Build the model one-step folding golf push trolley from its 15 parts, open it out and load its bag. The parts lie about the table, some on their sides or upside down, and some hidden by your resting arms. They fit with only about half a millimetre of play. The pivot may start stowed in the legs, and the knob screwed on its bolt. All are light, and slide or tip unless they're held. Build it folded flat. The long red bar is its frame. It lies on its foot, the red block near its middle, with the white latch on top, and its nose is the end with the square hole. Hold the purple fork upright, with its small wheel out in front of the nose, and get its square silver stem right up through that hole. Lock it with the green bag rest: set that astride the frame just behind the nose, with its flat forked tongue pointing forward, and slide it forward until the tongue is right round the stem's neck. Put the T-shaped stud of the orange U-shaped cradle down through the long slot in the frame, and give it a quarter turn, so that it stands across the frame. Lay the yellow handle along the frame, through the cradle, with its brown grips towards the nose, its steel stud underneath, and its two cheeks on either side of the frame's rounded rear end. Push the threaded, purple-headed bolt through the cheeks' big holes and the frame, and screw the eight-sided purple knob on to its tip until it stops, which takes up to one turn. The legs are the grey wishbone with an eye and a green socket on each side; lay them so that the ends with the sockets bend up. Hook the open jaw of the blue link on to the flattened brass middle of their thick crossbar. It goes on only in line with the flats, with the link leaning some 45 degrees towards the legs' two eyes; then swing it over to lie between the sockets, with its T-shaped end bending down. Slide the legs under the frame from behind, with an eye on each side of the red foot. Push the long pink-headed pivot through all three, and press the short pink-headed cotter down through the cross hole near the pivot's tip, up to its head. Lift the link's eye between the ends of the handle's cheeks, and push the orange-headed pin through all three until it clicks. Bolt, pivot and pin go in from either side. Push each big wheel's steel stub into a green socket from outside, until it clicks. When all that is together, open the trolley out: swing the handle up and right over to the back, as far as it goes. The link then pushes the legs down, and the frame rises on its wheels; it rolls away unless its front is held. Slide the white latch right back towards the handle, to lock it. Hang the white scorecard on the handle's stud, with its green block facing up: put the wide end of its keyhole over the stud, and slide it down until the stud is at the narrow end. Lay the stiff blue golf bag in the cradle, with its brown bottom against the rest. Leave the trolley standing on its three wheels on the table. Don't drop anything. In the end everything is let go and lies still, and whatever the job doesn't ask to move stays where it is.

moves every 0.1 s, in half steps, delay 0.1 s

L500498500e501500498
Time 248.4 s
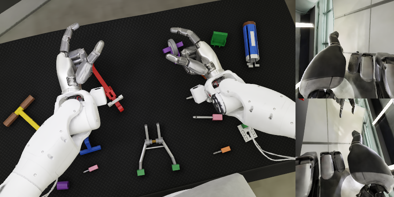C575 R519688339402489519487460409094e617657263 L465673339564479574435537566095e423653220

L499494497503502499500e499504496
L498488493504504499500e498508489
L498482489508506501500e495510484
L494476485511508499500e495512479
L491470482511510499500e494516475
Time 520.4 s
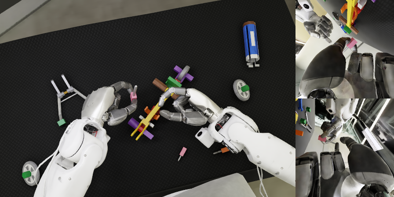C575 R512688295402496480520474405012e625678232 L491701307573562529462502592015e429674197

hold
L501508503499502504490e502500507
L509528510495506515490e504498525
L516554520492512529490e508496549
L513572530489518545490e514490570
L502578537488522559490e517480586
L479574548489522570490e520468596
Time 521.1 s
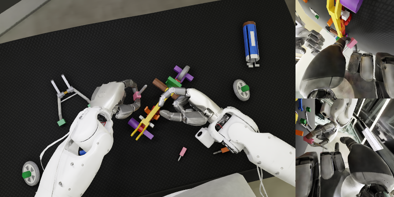C575 R512688295402496480520474405012e625678232 L493717312550585514474499597015e431671210

L448560558491518581490e523454599
L418532571497516588490e524444597
L392498579501510589490e525436587
L381464582505504584490e525434574
L387438575506500574490e522438558
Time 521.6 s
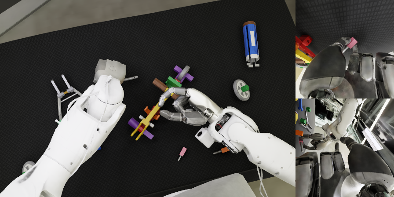C575 R512688295402496480520474405012e625678232 L469724331472596508491489599015e437658232

L410434558508498558490e517450542
L446454534505498534490e509470522
L481482512502500511490e504490508
L499496502
hold
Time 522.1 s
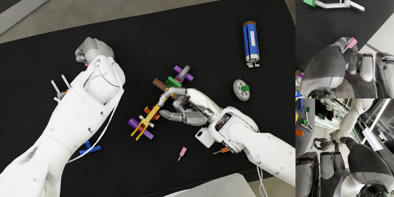C575 R512688295402496480520474405012e625678232 L456714339447584511494483598015e440650240

hold
hold
L499530502e514512503
L499582502e536534506
L503592497e540538505
L506546496e520518503
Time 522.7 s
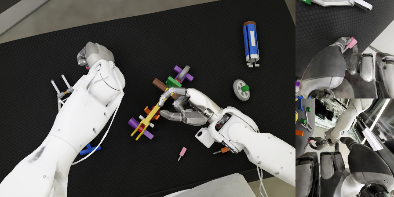C575 R512688295402496480520474405012e625678232 L455727339447584511493483598015e444653240

L504508499
hold
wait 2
L500508500
L502516501503500499490
L503514499
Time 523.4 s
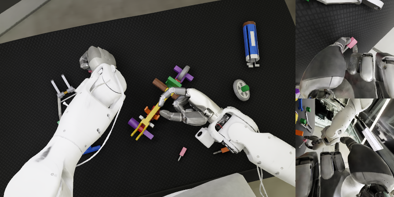C575 R512688295402496480520474405012e625678232 L456729339447584512493482598015e446656240

L500508500
L500506500
L503508499
L500504500e502492507
Le500490506
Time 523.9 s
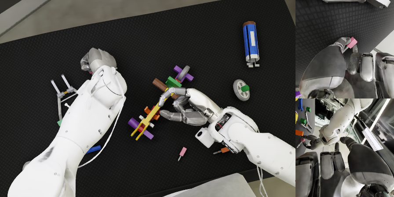C575 R512688295402496480520474405012e625678232 L456731339447584512493482598015e447656241

L499498502502500501514
L500502500500500500512
L501502498500500500508
hold
hold
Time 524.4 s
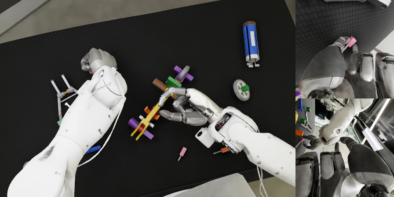C575 R512688295402496480520474405012e625678232 L456731339447584513494481598023e447655241

hold
L506490500
L513480498
L513476498
L512476496
L514476496
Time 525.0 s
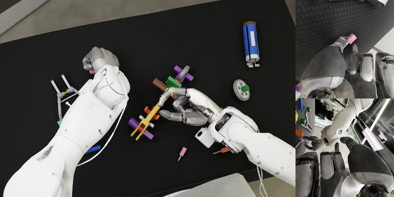C575 R512688295402496480520474405012e625678232 L459727338447584512494481598023e445654241

L513478498
L507488498
hold
hold
hold
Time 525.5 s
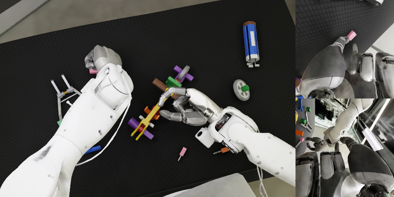C575 R512688295402496480520474405012e625678232 L461724338447584513494481598023e443652240

hold
L496498499498502499500e494494500
L487494494498506495500e476480496
L475492481496510488500e453460488
L458492462492510480500e436442478
L445494439488510475500e425430466
L437498413483506469500e420422451
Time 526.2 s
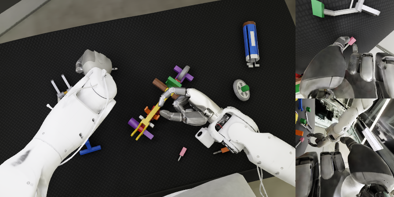C575 R512688295402496480520474405012e625678232 L454723329461592510500489599023e431641235

L438498392481498464500e424422438
L445498377481490457500e429428425
L461496374485484452500e439438418
L477490382488482454500e450452417
L492486402493480458500e463466424
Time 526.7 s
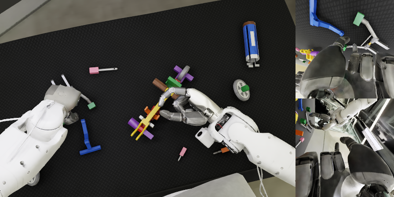C575 R512688295402496480520474405012e625678232 L443723296502600493491508599023e415625218

L501486430497482465500e476478441
L503490461498490480500e486488466
L502496488500496494500e496496488
hold
hold
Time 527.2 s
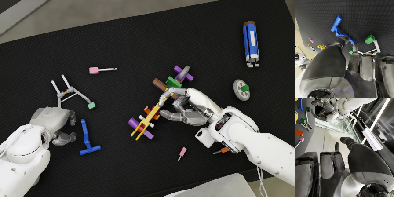C575 R512688295402496480520474405012e625678232 L443721287519598492483511598023e410620207

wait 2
L506508477500492487500e494500485
L515522427499474460500e486502455
L514524399502458444500e482502435
L503514425504460457500e487502447
L497504472501482484500e495502477
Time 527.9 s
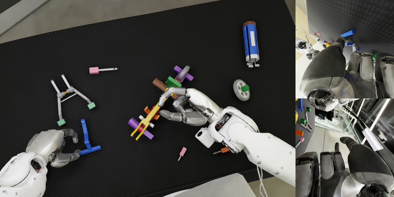C575 R512688295402496480520474405012e625678232 L446725270550586502464518592023e408621200

hold
hold
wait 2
L504508499
L510514501
L510516501
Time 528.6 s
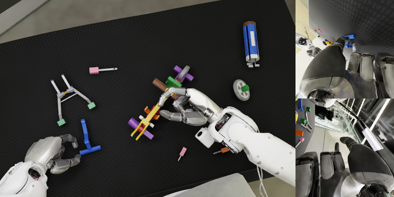C575 R512688295402496480520474405012e625678232 L447726270551586503464519591023e408621199

L511516499
L511516499
L510516501
L508516501
L508516501
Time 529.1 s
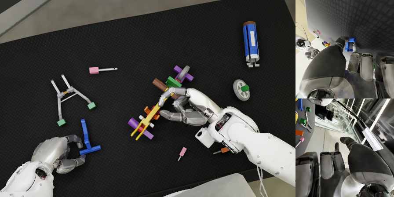C575 R512688295402496480520474405012e625678232 L449731270551586503464519591023e408623203

L506510500
hold
hold
L499500502500498500476
L499500502500498500476
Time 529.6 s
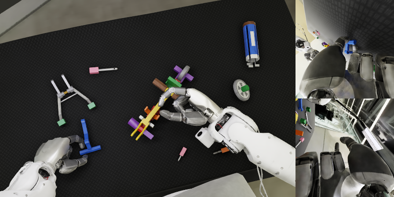C575 R512688295402496480520474405012e625678232 L450732270551586503463519591011e409624204

L500500500500500500492
L500500500500500500492
L500500500500500500492
L500488500
L500476500
L497476501
L498476499
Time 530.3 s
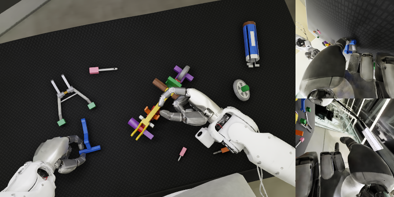C575 R512688295402496480520474405012e625678232 L450728270551586503463519591011e408622202

L500474500
L499476502
L497488501
hold
hold
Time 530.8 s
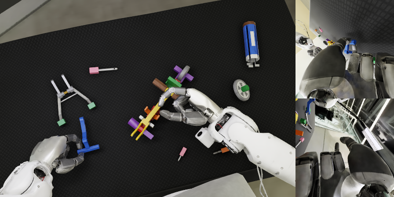C575 R512688295402496480520474405012e625678232 L450724270551586503463519591011e408620199

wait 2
L495496515501504503492e501500504
L482484551505516510492e504502518
L469470589509528518492e507506534
L463456612510532520492e510508544
L466450611508528520492e514510545
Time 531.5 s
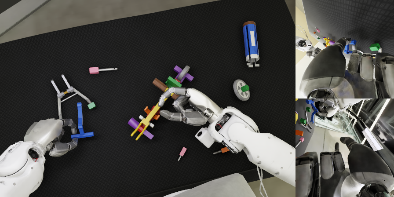C575 R512688295402496480520474405012e625678232 L443718288541591500478510597011e409621204

L471454591505518516492e512510538
L483468555503510510492e509508524
L495488520e503504510
hold
hold
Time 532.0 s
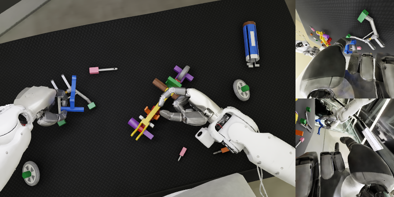C575 R512688295402496480520474405012e625678232 L439711301533594499487506599011e411623211

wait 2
L506502508e503502510
L518506534499502504492e512510532
L539510566501504504492e528522560
L569514589501506503492e544536581
L603522601500506500492e562552591
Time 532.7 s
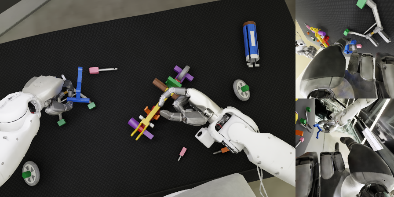C575 R512688295402496480520474405012e625678232 L447712314531595499489505599011e418629221

L633530599500504494492e579566591
L657538584498502487492e590574582
L666544564493500483492e599578568
L662546539490496480492e599576549
L644542518488494479492e591564531
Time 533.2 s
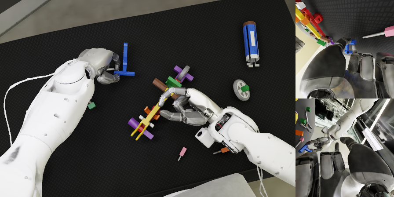C575 R512688295402496480520474405012e625678232 L486722335542591496489510599011e438645240

L610534506489496482492e572548518
L568520500493498489492e545528509
L526508498e516510503
hold
hold
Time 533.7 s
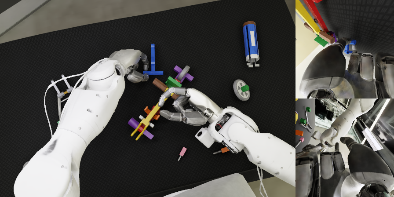C575 R512688295402496480520474405012e625678232 L501727335550586492488516598011e451654244

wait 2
L501508498
L501518498
L500520500
L502518501501502503492
L503512499
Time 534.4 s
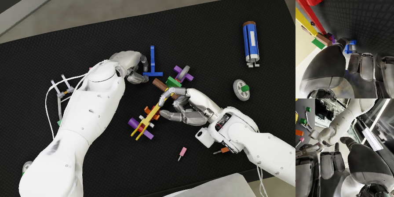C575 R512688295402496480520474405012e625678232 L501731335549587492488516598011e453655244

L503506499
L499506502
L499506502
hold
hold
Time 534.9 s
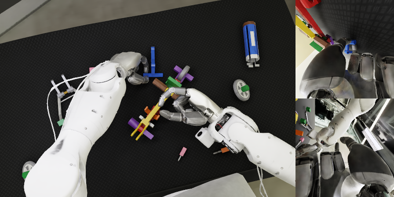C575 R512688295402496480520474405012e625678232 L501732335549587492489516598011e454656244

L500502500500500500514
L500502500500500500510
L499500497500500500506
L500498500
hold
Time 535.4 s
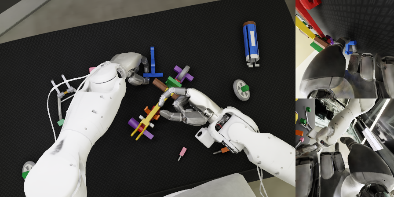C575 R512688295402496480520474405012e625678232 L501732335549587492489516598017e454656244

hold
L493488502
L489478502
L485478501
L485478501
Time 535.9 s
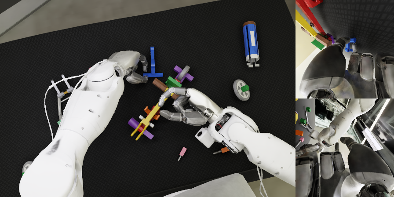C575 R512688295402496480520474405012e625678232 L500729335549587492489516598017e452654244

L484476503
L487476502
L493488502
hold
hold
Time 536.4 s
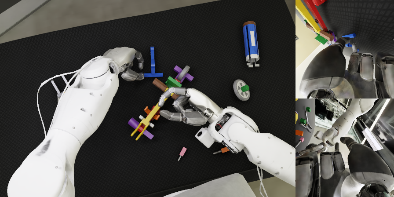C575 R512688295402496480520474405012e625678232 L497725336549587492489516598017e447653243

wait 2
L501502492e494504494
L500506477496498499500e479514482
L494506462494496498500e466526465
L483498456496494499500e454534450
L464484458502492501500e447534439
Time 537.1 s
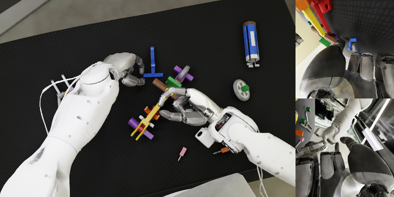C575 R512688295402496480520474405012e625678232 L497724329550586491487518597017e441657236

L444466466506488506500e444530430
L426454475511486512500e448524429
L420450481514486515500e454516436
L431456487512488515500e467508448
L452474492507492511500e481504468
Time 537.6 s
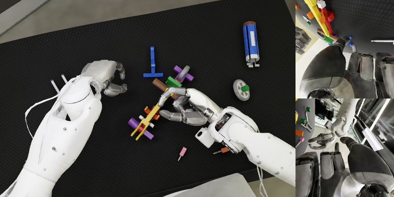C575 R512688295402496480520474405012e625678232 L480712322542591505475506597017e430662221

L480492495502496505500e492502487
hold
hold
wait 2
L496502499e499504496
L490510492503496499500e500512483
